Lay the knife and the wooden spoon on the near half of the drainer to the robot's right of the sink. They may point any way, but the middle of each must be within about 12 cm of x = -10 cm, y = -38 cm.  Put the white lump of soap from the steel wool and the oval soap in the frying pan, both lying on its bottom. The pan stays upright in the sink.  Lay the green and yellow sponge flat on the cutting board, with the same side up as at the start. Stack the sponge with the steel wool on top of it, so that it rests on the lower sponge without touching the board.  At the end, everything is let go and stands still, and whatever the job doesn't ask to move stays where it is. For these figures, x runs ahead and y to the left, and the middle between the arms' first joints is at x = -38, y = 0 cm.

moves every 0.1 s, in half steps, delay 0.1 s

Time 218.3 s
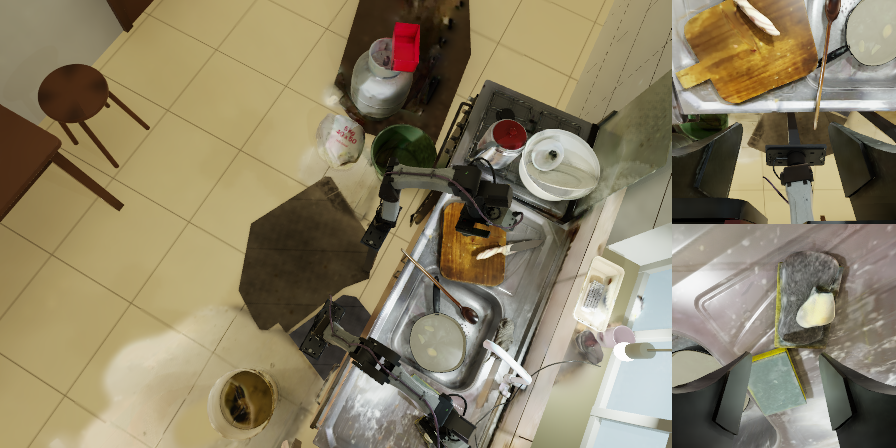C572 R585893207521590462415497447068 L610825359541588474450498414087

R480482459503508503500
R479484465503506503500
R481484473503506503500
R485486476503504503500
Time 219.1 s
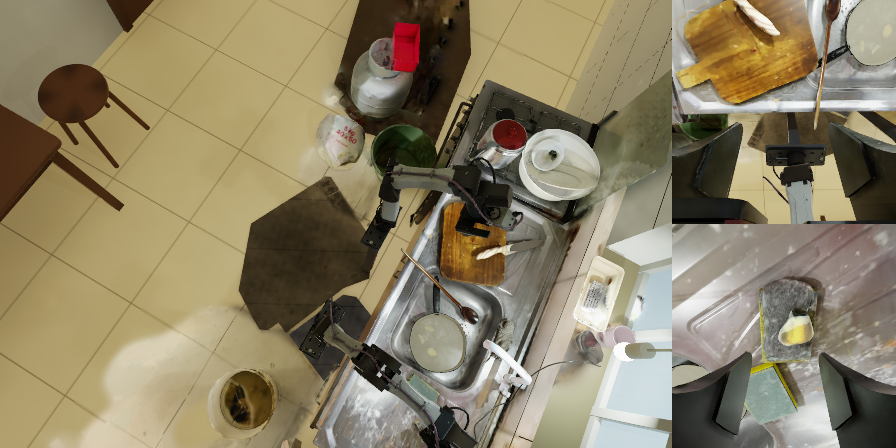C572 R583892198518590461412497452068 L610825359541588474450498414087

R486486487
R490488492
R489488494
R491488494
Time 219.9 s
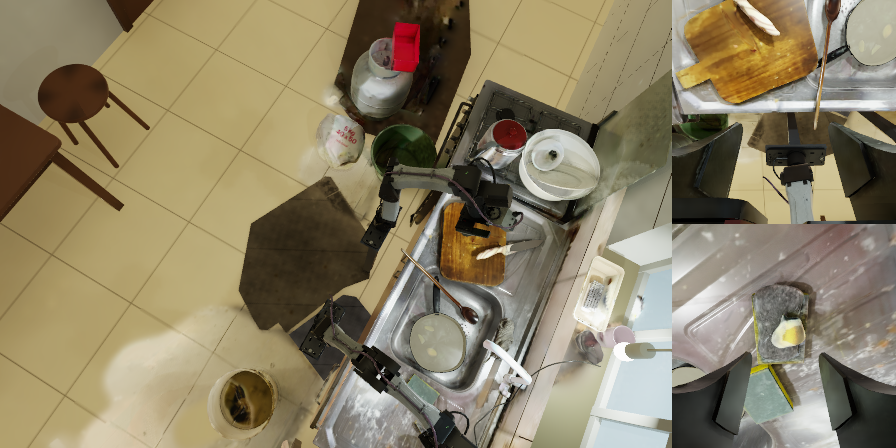C572 R582890196517590461412497453068 L610825359541588474450498414087

R497498503
R503498505
R503498503
R504498501
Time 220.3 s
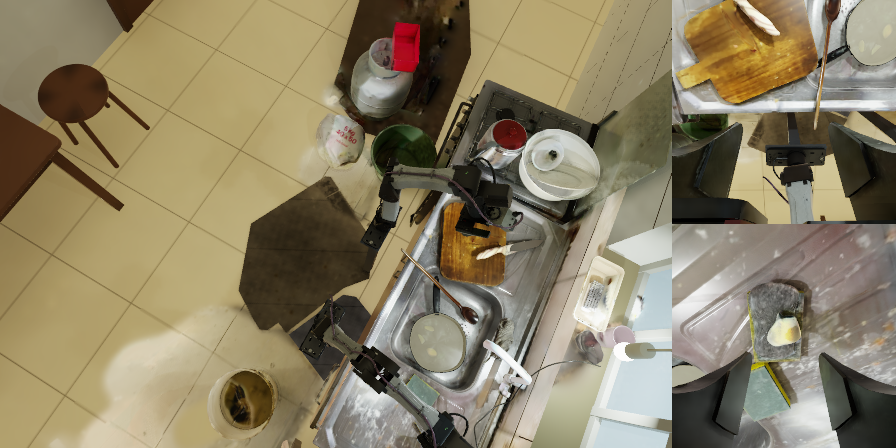C572 R581890196517591462412497453068 L610825359541588474450498414087

R504498501
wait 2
R503514497
R503530495
R505546495
R505558495498498500500
R500562498
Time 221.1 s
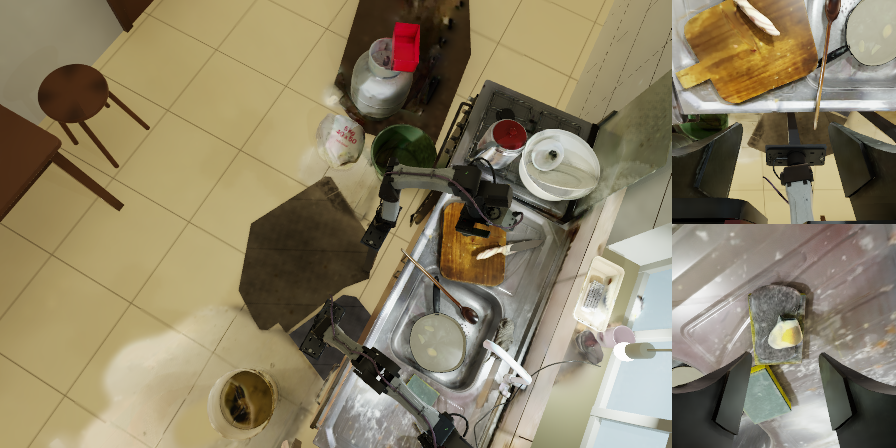C572 R581892195517591462412497453068 L610825359541588474450498414087

R500554498
R503544497
R503538495
R500538498
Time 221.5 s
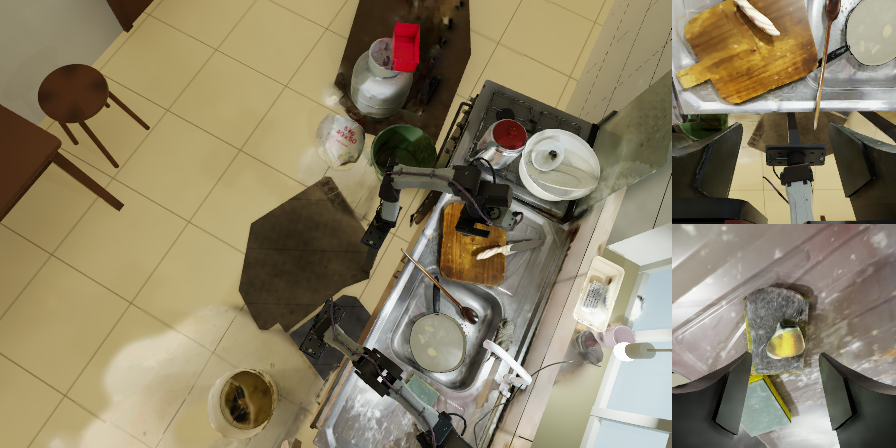C572 R581897195517591462412497452068 L610825359541588474450498414087

R500538500
R498538502
R498538500
R498538502
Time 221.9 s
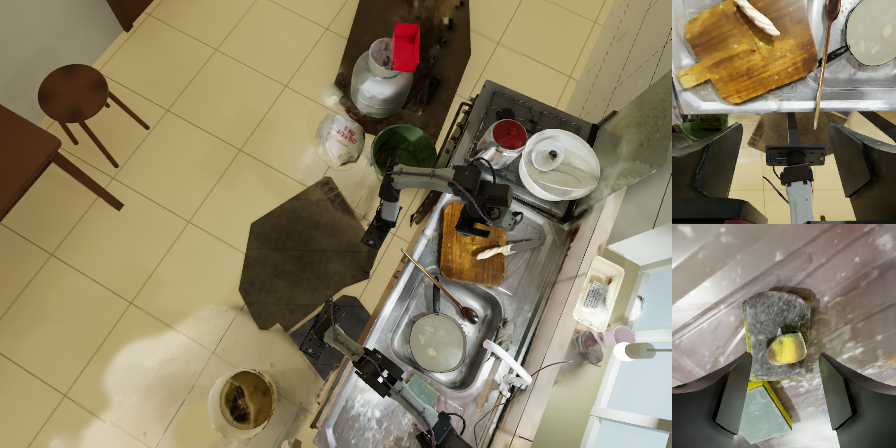C572 R582899195518591462412497452068 L610825359541588474450498414087

R498534502
R498530502
R498526502
R498524502
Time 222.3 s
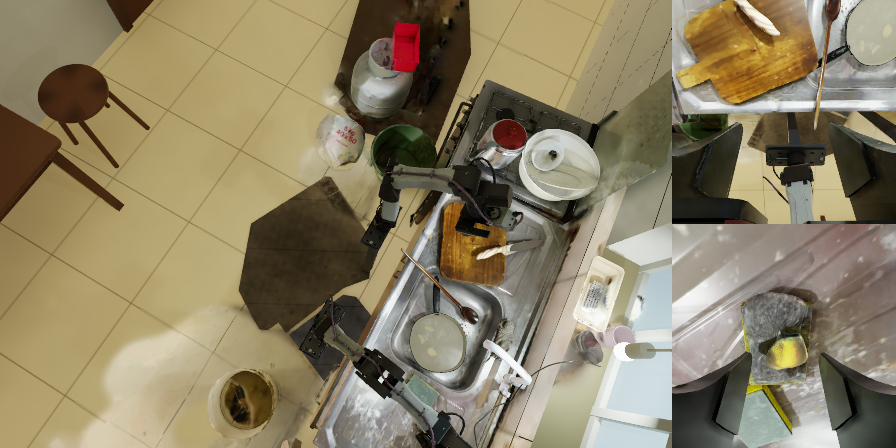C572 R582901195518591462412497452068 L610825359541588474450498414087

R497524503
R495524503
R497520503
R498512500
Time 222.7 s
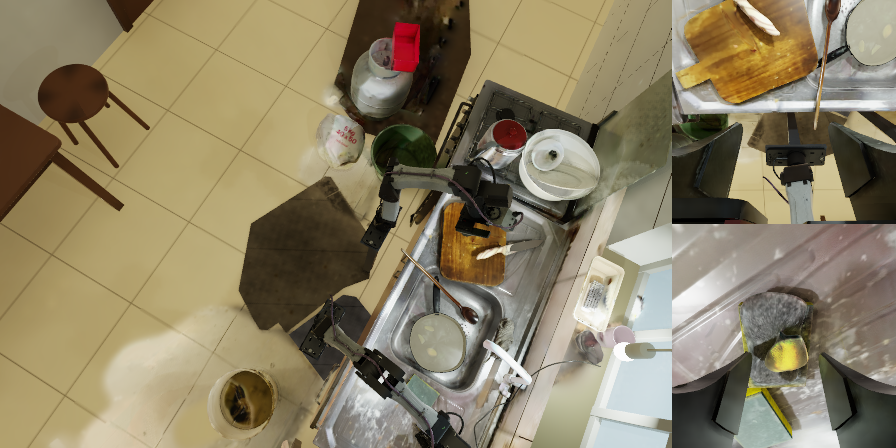C572 R581903195517591462412497452068 L610825359541588474450498414087

R502502498498500500494
R500500498498500500494
R500500500500500500488
R498500502500500502488
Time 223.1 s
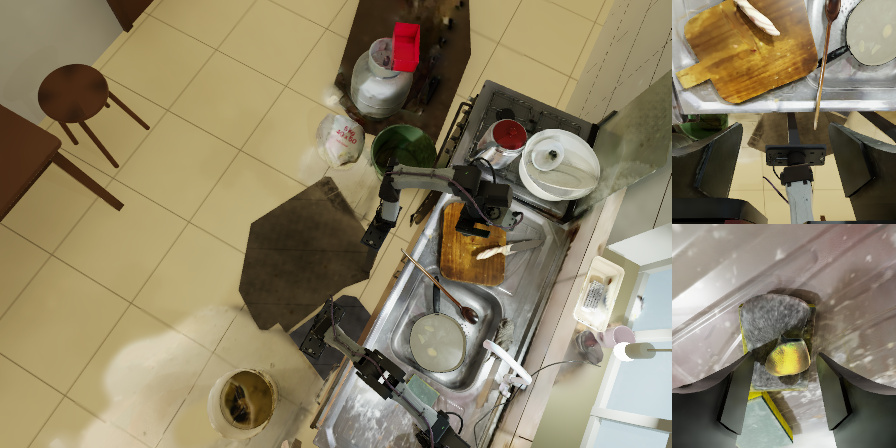C572 R582904195518591462412498452061 L610825359541588474450498414087

R498500502500500502488
R496500501500500502488
R496500501500500502488
R496500501500500502488
